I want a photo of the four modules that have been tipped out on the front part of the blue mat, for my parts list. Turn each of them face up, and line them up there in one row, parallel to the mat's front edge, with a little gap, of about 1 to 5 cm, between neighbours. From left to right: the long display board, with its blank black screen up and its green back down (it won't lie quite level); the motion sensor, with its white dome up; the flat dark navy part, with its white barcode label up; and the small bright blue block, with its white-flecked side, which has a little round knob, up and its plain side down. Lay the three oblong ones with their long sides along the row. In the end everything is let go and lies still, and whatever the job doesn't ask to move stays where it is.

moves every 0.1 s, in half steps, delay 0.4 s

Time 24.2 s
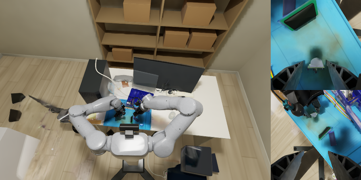C558 R495790360463593495571531563044e572682331 L461830374521597489443503418044e388738341

L498504498500500502469
L498506498498500502469
L498500498498500500469
L498494498
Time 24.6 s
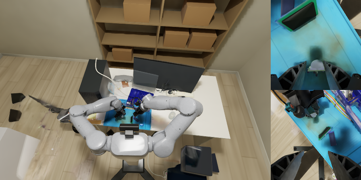C558 R495790360463593495571531563044e572682331 L461832373521597489443503418032e389739341

L498478498
L496466501
L497452505
L497446505
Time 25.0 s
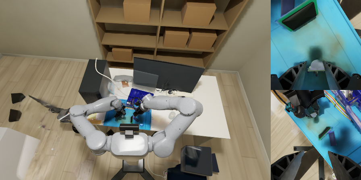C558 R495790360463593495571531563044e572682331 L461832373521597488443502418031e389739341

L499464504
L499486504
hold
hold
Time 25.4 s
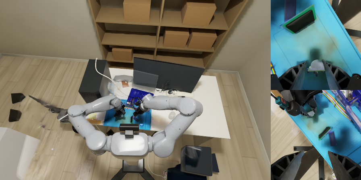C558 R495790360463593495571531563044e572682331 L461823373520597487443501418031e387736341

hold
R492500499498502500500 L498478500501498496490
R484500501498504500500 L500456500501494492490
R478500500498506502500 L500436502500488488490
R478500500499508504500 L502428502501486484490
R486500499499506504500 L500446502502490487490
